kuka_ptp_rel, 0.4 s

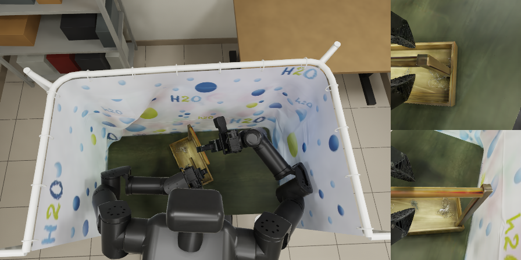R joints -45 -35 51 -91 -108 66 -28, 402 -17 235, 5 57 -82, 42 -75 -50, 44. L joints -37 31 -89 -115 -63 27 -75, 282 -17 133, 21 -14 -97, -47 85 -23, 44. Camera 71 -1 1506, 32 2 -95, 8 -100 1

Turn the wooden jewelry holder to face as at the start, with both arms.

R: PTP_REL {A1 3.93, A2 -1.83, A3 -0.76, A4 -8.24, A5 1.77, A6 -5.40, A7 -6.40}
L: PTP_REL {A1 -1.20, A2 8.09, A3 6.87, A4 2.79, A5 19.58, A6 -17.51, A7 16.07}
L: GRIP(44.3)
